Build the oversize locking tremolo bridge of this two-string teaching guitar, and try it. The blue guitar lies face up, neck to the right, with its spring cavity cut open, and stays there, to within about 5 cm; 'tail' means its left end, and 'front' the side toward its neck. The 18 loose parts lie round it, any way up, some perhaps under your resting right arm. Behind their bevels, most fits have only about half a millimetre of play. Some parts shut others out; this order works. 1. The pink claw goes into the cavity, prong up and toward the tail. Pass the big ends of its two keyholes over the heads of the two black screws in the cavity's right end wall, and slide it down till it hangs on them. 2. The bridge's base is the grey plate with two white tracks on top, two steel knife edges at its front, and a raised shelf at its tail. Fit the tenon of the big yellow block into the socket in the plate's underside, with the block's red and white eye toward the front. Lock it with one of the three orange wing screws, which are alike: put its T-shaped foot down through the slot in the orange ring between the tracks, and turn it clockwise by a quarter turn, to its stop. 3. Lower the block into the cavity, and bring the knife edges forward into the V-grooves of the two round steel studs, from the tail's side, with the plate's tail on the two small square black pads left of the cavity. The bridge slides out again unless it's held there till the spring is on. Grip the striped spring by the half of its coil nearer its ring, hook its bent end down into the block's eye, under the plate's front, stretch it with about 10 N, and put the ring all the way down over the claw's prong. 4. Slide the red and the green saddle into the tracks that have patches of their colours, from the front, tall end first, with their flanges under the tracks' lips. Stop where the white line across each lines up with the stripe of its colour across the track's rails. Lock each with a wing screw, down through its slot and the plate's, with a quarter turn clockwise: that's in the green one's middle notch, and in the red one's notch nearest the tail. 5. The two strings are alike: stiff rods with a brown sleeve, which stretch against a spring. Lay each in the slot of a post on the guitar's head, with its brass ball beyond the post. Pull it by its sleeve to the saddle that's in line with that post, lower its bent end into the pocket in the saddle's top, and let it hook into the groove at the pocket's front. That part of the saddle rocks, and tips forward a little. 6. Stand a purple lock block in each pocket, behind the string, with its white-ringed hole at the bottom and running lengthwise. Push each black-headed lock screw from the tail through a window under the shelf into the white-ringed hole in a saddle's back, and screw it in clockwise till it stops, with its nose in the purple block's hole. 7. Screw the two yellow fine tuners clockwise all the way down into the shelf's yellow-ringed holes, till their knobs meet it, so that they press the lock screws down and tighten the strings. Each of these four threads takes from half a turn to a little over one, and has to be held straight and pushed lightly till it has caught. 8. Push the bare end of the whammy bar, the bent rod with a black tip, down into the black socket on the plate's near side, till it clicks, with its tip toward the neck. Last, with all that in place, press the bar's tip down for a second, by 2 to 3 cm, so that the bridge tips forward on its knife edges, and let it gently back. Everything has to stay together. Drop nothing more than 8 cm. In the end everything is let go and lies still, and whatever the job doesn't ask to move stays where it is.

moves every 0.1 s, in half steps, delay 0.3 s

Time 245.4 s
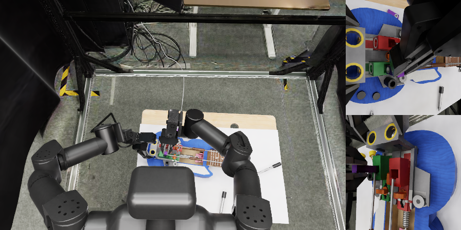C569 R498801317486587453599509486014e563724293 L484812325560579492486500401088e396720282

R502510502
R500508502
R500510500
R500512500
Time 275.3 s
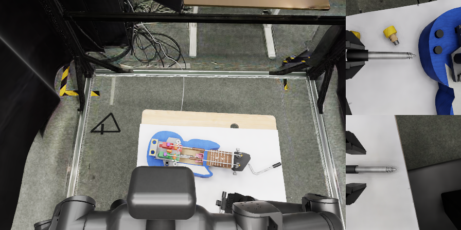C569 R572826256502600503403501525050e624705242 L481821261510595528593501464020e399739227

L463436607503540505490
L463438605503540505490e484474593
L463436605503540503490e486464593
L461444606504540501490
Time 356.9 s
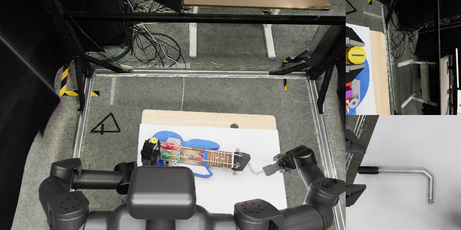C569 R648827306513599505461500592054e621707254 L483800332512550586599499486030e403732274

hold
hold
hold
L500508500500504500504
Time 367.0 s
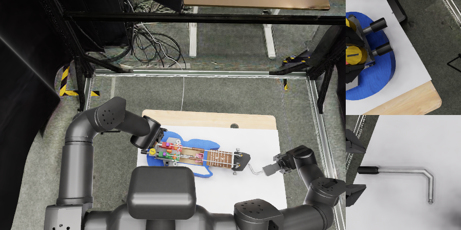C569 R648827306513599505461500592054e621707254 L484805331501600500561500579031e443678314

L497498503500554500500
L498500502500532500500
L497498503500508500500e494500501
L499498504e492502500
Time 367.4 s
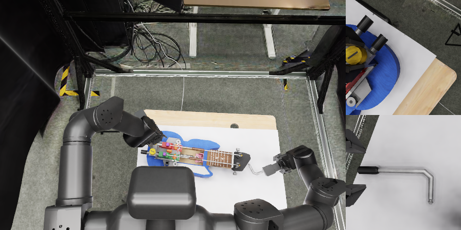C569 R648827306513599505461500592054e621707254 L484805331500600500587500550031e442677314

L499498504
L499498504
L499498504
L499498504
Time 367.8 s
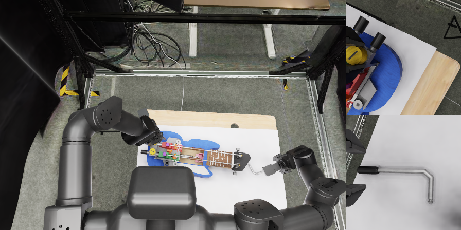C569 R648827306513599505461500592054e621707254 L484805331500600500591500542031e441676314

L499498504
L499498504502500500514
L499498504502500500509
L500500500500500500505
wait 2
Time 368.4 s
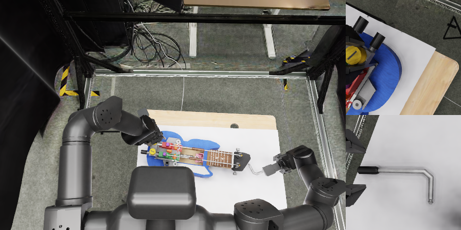C569 R648827306513599505461500592054e621707254 L484805332500600501591500542040e441676314

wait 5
R502512500500500502491
R505526503500500502491
R505534505500500500483
R505532507500500500487
R503528505500500500492
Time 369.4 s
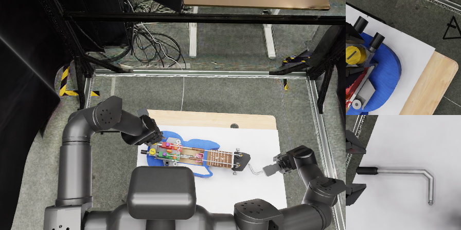C569 R648829306512599505460500592047e619709256 L484805332500600500591500542040e441676314

R505520507
R503516505
R503514505
R502514502
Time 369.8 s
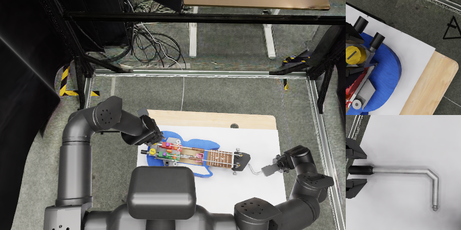C569 R649835307512599505460500592035e613716261 L484805332500600500591500542040e441676314

R502514502
R502514502e451530537
R501508504e468520526
R491506504503506505465
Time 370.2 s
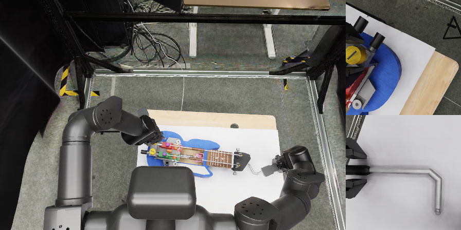C569 R649838307512599505460500592035e608720265 L484805332500600500591500542040e441676314

R498502500500500502465
R502500500498500502478
R500500502498500502483
R500500502500500502483
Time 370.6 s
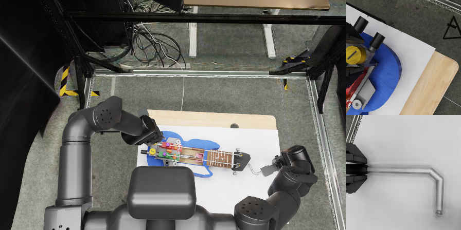C569 R649839307513599506460500592018e603723269 L484805332500600500591500542040e441676314

R500500502500500502483
hold
hold
hold
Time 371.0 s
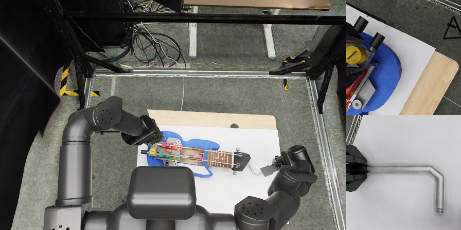C569 R649839307512599505460500592018e603723269 L484805332500600500591500542040e441676314

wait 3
R502482502497500503490 L500480500
R500480500500500500490 L500480500
R505468503e582456415 L500468510e465490499
R490428498502502498490e620416370 L499454504505480497500e443490498
R483380486e622386369 L505446497506456491500
R464356486495504503490e596374394 L506454489509436488500
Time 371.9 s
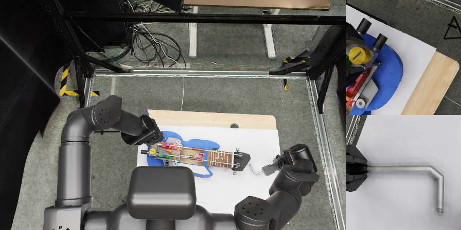C569 R649837309511599505461500592018e608718265 L483801331499600500591501541040e438674314

R446354486492506507490e569376425 L508464491514422484500
R421386489492508510490 L508472481510420482500e439556489
R404418488489512512490 L510474480507420479500e438578485
R384448487487516514490 L511476478503418476500
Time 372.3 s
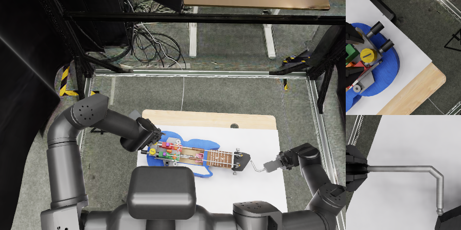C569 R643812308509600503465501594018e624702248 L484793330505599509563490577040e428676313

R379464490485518513490 L510476480504418474500
R369476490482518517490 L509478479500418471500
R368480494484518517490 L505482478498418469500
R365482498484518515490 L502482482497420467500
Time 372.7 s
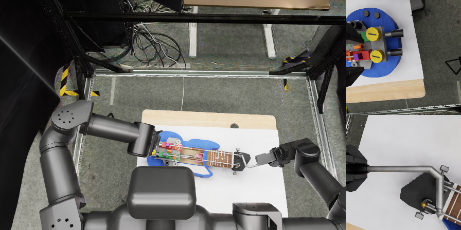C569 R621800305499600492477508597018e628691244 L485786327512597521506478597040e416691308

R365480498483520513490 L500482480495418464500e433550441
R363478499483520515490 L496482481495420464494e432538436
R363478499483518515490 L494482480495424464494
R363480499483518513490e464576523 L495482476492424461495
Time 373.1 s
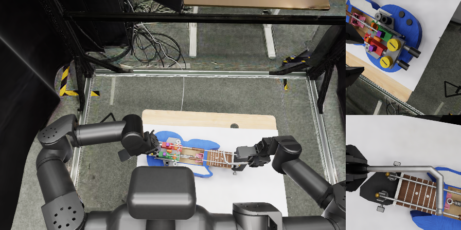C569 R595796303487597480492520598018e626697246 L487781324521593531445485582040e405707297

R361478499483518515490e455582527 L498484473490426459500
R360480493481518514490 L498484473489428457500
R364480493479518512490 L498484471489430455500
R362478497479518512490 L496484471488432452500
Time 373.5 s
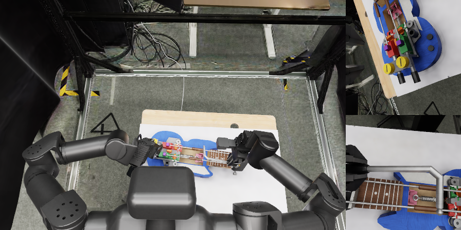C569 R567792302475592469504533594018e619710252 L488775321527587542408509539033e393715283

R364478497479518512490 L499486467484434450500
R364478497478516509490 L500486471482434449500
R366478496476516509490 L502486470483436447500
R392480497482512508490 L506490473487450456500e518546424
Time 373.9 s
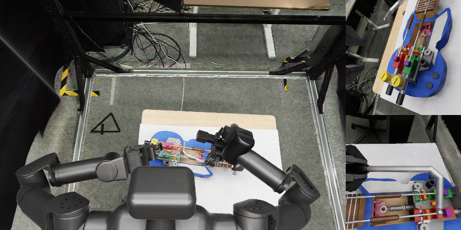C569 R544789300465585460513547587018e609722260 L488771318532580550409540494033e388722269

R419486497487508505490 L505496475488464469500e520540437
R459494499493504503490 L503498486493482484500
R485496501 L504500493497496495500
Re505494507
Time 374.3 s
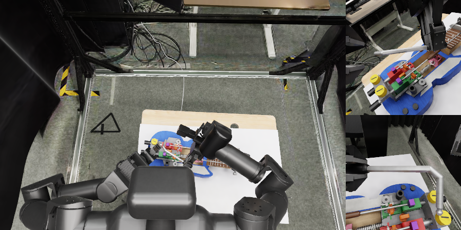C569 R518785299455575452520561577018e594731270 L488767314536573558440566454033e389730254

hold
R503498503
hold
hold
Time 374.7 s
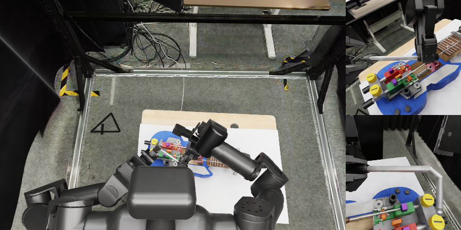C569 R516784299454574451519562576018e591731272 L489767313536573558442566452033e391733251

hold
L504510509
L509522516
L509528522502502500492
L509524522504502501492
L508520520504500501495
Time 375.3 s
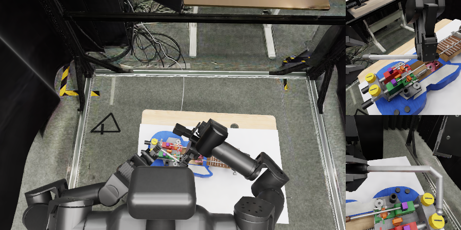C569 R517784299454574451519562576018e591731272 L490769314536573557443566452033e392733252

L509516516
L506510510
L505506507
L506508510
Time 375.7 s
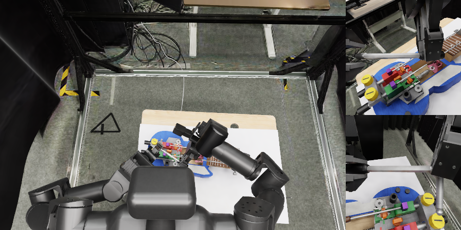C569 R517784299454574451520562576018e591731272 L491774318537572558443567453026e394735253

L506510511
L506510511
L506510511
L505506507
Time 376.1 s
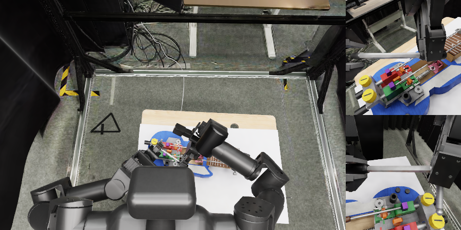C569 R517784299454574451520562576018e591731272 L492776319537572558443567453026e395735253

L503502505500500500474
L502500502500502500474
L499500504502502500486
L499498504502500500491
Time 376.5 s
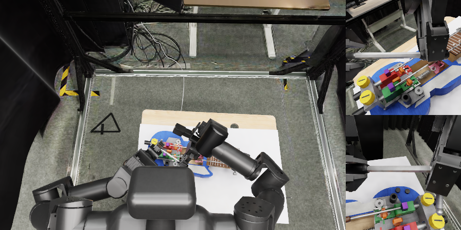C569 R517784299454574451520562576018e591731272 L493777320537573558443567453014e396736254

L499498504502500500491
L499498504502500500491
hold
hold
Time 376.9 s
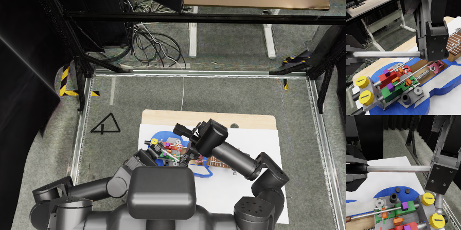C569 R517784299454575451520562576018e592731272 L493777320537572558443567453010e396736254

hold
hold
R500502500500500500514
R500500500500500500514
R500500498498500500512
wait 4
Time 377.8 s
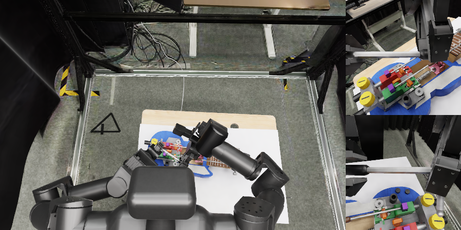C569 R517784299455574451519562576031e592731272 L493777321537572559443567454010e396736254

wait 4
R508486510
R516472520
R534456534501506496500
R545444540500510492500
R551464531494530480500
R528494512495530476500
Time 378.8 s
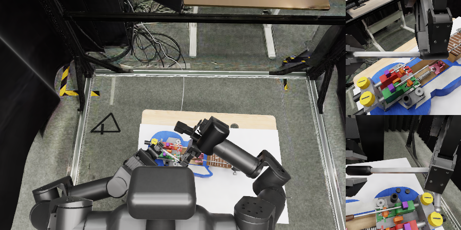C569 R520779302454574450521563574031e594727275 L493777321537572559443567454010e396736254

R536506506491550457500e534378571
R547504502484572439500e536376563
R564498499476596423500e552364546
R577488504472622412500e574360516
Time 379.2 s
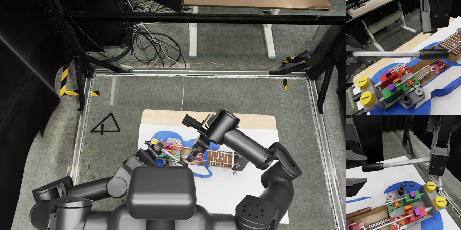C569 R525778305454575453534564569031e599719280 L493777321537572559443567454010e396736254

R595482514468648399500e595362486
R620480524463674388500e611370452
R645486529455696376500e619384423
R670498528448716372500e624400392
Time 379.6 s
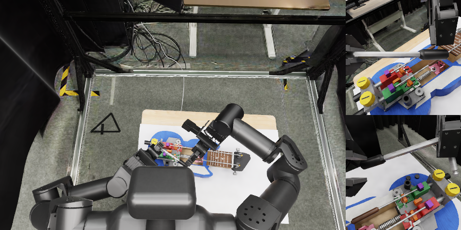C569 R524783300455579458550561561031e603710282 L493777321537572559443567453010e396736254

R689508516441730373500e618418372
R701520496435732382500e604436367
R697530467436720396500e579458382
R681534447442710416500e556478402
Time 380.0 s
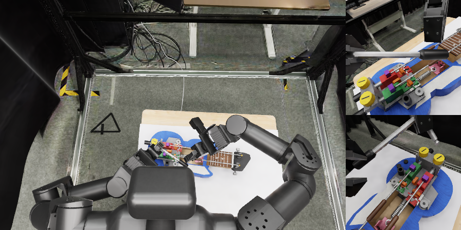C569 R527781308456588482586547520031e611702277 L493777321537572559443567453010e396736254

R668536432452702428500e535498422
R659536426462698441500e519518441
R649534426474694449500e503542458
R632528426481674455500e490554469
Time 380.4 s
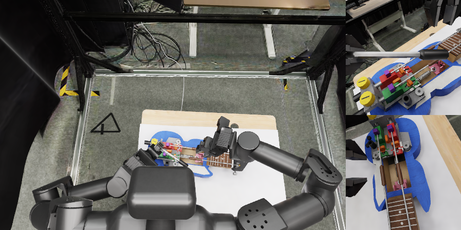C569 R543784312475597497581519445031e620698266 L493777321537572559443567453010e396736254

R616524427486652462500e482564478
R586516431488612471500e484558480 L506512489482490498491
R556510440490572481500e488544481 L510524480466482497491
R521506459493534492500e493528484 L525534471446470493491
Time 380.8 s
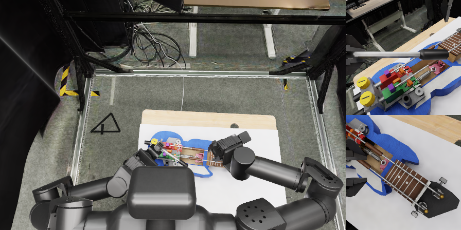C569 R557787310492600503528505404031e620702261 L493777321537572559443567453010e398737254

R499504485498506500500 L529548459428458491491
R499502496 L538552457425454488491
L538558457424454490491
L529556467441462498491
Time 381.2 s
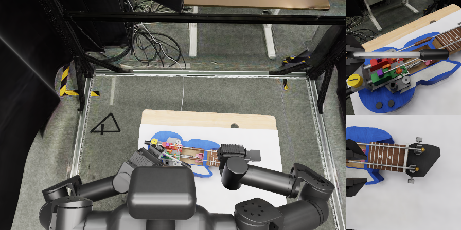C569 R564789303501600500497500400031e619708259 L494784315529588538454548425010e405741255

L523550478459472501491
Re499510487 L515540489479486502491
Re499510487 L506530501496496501491
R499504494 L502516500e496496509
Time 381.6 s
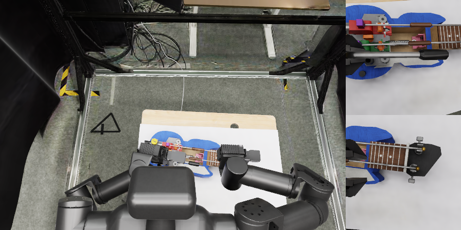C569 R564789303501600500498500400031e618709259 L500796307526596501482506402010e422748256

L501506496e494496509
hold
hold
hold
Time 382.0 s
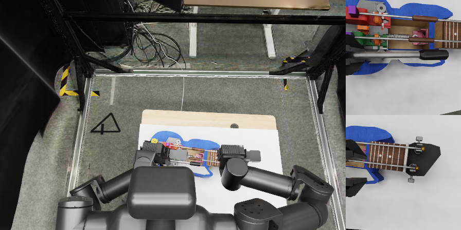C569 R564789302501600500497500400031e618710257 L501801306526597496486500401010e425749256

L500502502507500495491
L500506502514500493491
L495508493505500495491
L498504489
L500506498
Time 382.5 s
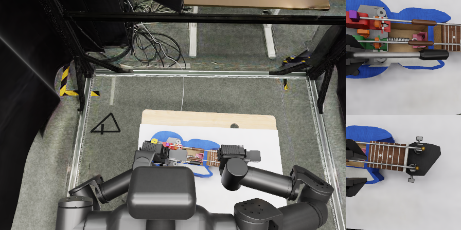C569 R564789302501600500497500400031e618710257 L501801308528596502486507401010e424749256

L500510498
L501514496
L501514494
L504516493
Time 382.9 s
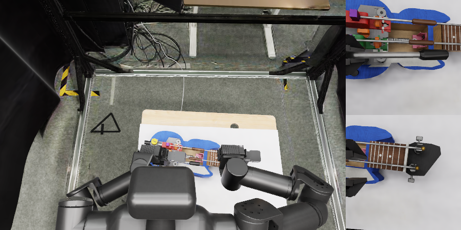C569 R564789302501600500497500400031e618710257 L501803307529596502486507401010e423749254

L504520493
L500528492e498500502
L500500500500500500491
L500500500500500500491
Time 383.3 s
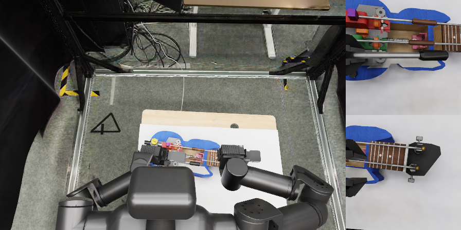C569 R564789302501600500497500400031e618710257 L502804307530595503486508401010e423749253

L501506496
L501504496
L503502497
L501496494
